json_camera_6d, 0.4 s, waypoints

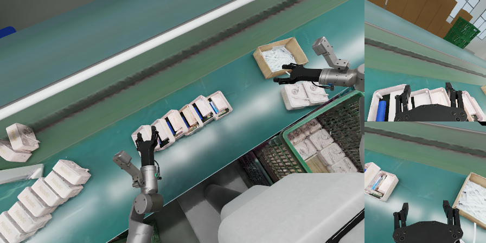R 410 -201 705, -64 -26 72, 61 -75 27, 72. L -142 42 667, -14 -87 47, 79 -39 -47, 72. Camera 815, 0 -30 -95
{"right": {"position": [0.410, -0.201, 0.705], "rotation": [-0.469, -0.608, -0.640, 0.608, -0.748, 0.266], "gripper": 0.072}, "left": {"position": [-0.142, 0.042, 0.667], "rotation": [-0.592, -0.307, -0.745, 0.793, -0.385, -0.471], "gripper": 0.072}}

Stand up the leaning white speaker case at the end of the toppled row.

{"right": {"position": [0.410, -0.201, 0.705], "rotation": [-0.469, -0.608, -0.640, 0.608, -0.748, 0.266], "gripper": 0.072}, "left": {"position": [-0.146, 0.090, 0.713], "rotation": [-0.658, -0.345, -0.670, 0.722, -0.540, -0.432], "gripper": 0.072}}
